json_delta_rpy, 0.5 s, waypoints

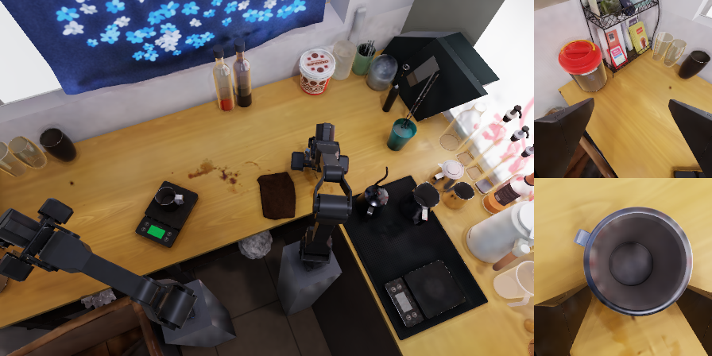R 288 -355 15, 30 -15 -94, -44 -90 1, 86. L 248 461 291, 55 56 -62, 71 -70 -1, 86. Camera -195 17 1143, 40 -15 -90, -36 -93 0

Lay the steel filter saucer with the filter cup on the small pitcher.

{"right": {"position": {"x": 8.3, "y": -5.3, "z": -0.5}, "rotation": {"roll": -0.1, "pitch": 0.0, "yaw": -0.1}}, "left": {"position": {"x": 0.1, "y": 0.0, "z": 0.0}}}
